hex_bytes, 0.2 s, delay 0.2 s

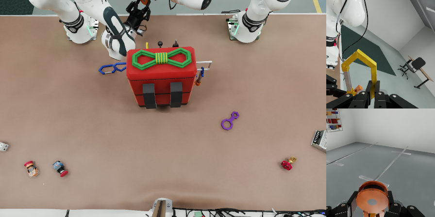R -114 788 905, 46 -34 82, -87 0 49, 54. L -93 688 909, -76 19 62, 36 -67 65, 9. Camera 1039, -2 94 33, 100 2 0

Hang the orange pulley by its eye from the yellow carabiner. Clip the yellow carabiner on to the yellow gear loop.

7F980880E81A7FD7FA20D800800800800800800FFF
